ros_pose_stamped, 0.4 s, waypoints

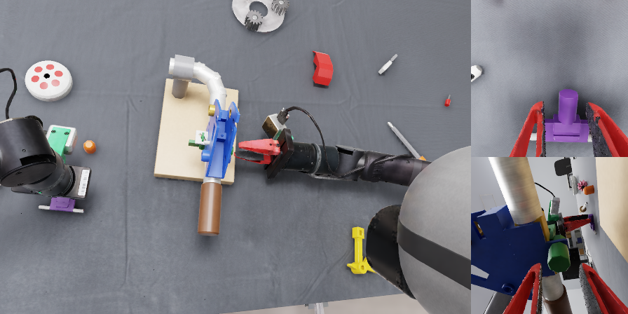R 367 12 90, 9 99 7, -22 9 -97, 26. L 325 337 25, 7 -1 -100, -15 -99 0, 30. Camera 153 198 700, 31 -25 -92, -10 -97 24
right_pose: {position: {x: 0.3666, y: 0.0119, z: 0.0898}, orientation: {x: -0.674, y: 0.109, z: 0.052, w: 0.729}}
right_gripper: {position: 0.0264}
left_pose: {position: {x: 0.3248, y: 0.3373, z: 0.0252}, orientation: {x: 0.997, y: -0.075, z: 0.033, w: 0.002}}
left_gripper: {position: 0.0303}

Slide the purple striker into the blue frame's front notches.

right_pose: {position: {x: 0.3667, y: 0.0118, z: 0.0898}, orientation: {x: -0.674, y: 0.109, z: 0.052, w: 0.729}}
right_gripper: {position: 0.0259}
left_pose: {position: {x: 0.3253, y: 0.3364, z: 0.0167}, orientation: {x: 0.996, y: -0.080, z: 0.034, w: 0.004}}
left_gripper: {position: 0.0319}
